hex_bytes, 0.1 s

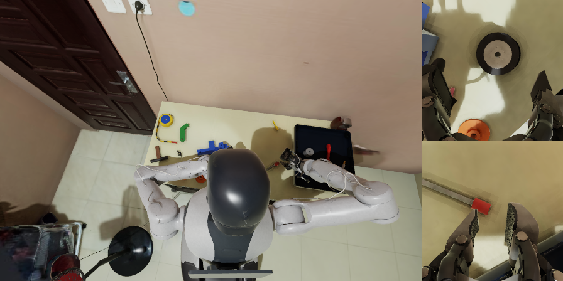R 425 1144 288, -46 79 41, 61 -5 79, 32. L 81 1132 255, 43 87 23, 54 -4 -84, 95. Camera 1227, -1 94 34, 100 1 0

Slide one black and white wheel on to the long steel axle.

80280B8048088037F1BBC7FF81F8087F77F981438D
